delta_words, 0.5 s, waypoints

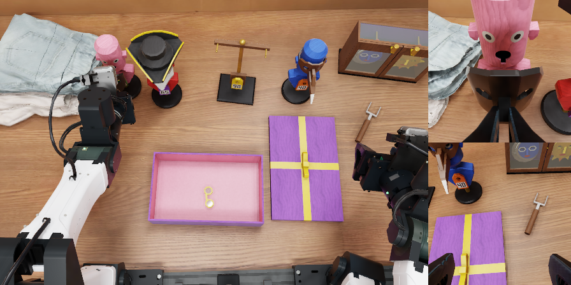R 323 680 219, 1 61 79, 99 10 -9, 68. L -230 739 381, -11 52 85, 99 2 12, 8. Camera 899, 0 94 33, 100 0 0

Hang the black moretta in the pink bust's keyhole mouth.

R right 18 down 14 near 6 tipaway 2 cw 3 tipright 5 open 1 L left 4 up 13 away 27 tipaway 1 tipright 2 close 8
